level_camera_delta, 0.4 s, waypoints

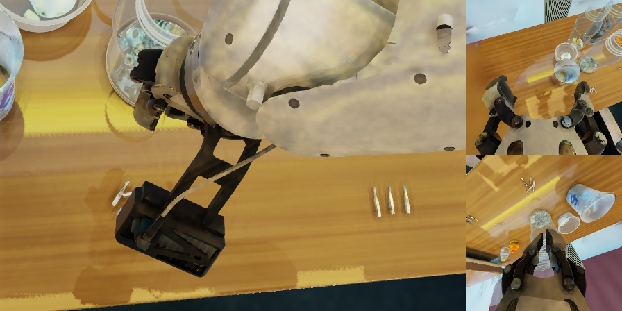R 96 653 194, -16 98 14, -93 -20 32, 5. L -153 629 213, 20 57 80, 97 -2 -22, 120. Camera 847, 22 95 22, 97 -22 0

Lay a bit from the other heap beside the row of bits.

R492545469492506494499
